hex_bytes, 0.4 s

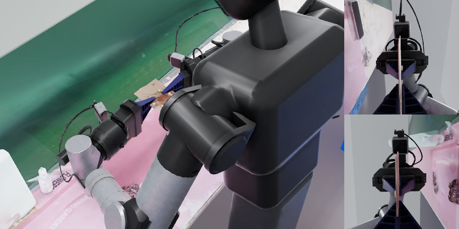R -23 968 1056, -81 0 -58, 0 100 0, 1. L -57 967 1021, 56 0 83, 0 -100 0, 5. Camera 1162, 0 71 71, 100 0 0

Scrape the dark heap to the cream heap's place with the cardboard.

7FA8047FB80480E8029C88077FD8057FE8077F9FFF
